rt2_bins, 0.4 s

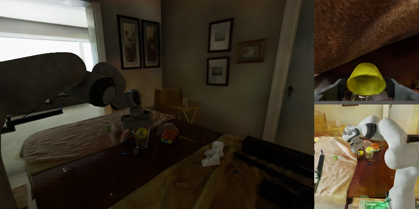R 621 320 37, -16 -44 -88, 94 -34 -1, 58. Camera 117 -427 480, 64 72 -27, 75 -66 0

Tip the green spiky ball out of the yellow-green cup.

0 128 127 125 128 128 128 78
